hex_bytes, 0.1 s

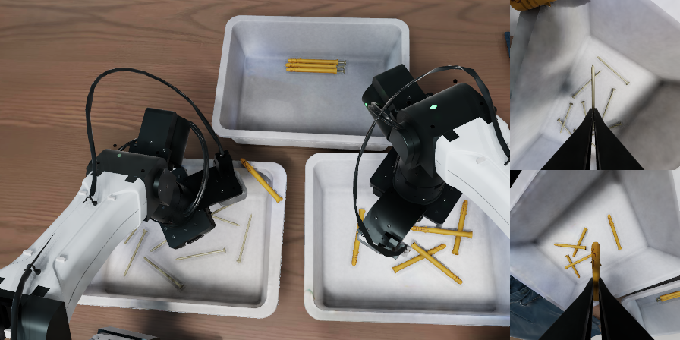R 145 732 240, 4 100 -2, -80 4 60, 7. L -163 791 249, 16 98 10, 43 2 -90, 3. Camera 873, -9 92 38, 100 10 0

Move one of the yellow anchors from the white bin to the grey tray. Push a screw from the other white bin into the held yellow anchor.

8038008087FF80684DFFF7FE8017F67F58127FDFFF
